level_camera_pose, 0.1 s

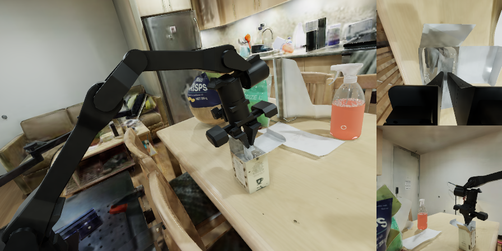R 105 275 442, 17 98 5, 94 -18 29, 4. Camera 408, -9 38 92, 97 23 0
R526569361517598505594482529004

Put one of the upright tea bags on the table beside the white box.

R525561360520598505593479529002
